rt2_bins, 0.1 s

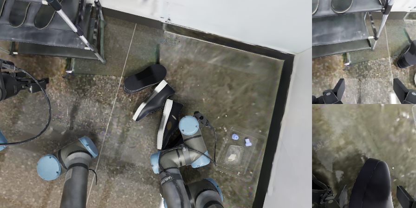R 329 -311 82, -9 -27 -96, -50 -82 28, 87. L 374 359 422, 47 -2 -88, 1 -100 3, 88. Camera 336 -112 1079, 9 3 -100, 27 -96 0

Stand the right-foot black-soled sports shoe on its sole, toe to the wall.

0 128 128 127 128 128 128 0 128 128 128 128 128 128 0
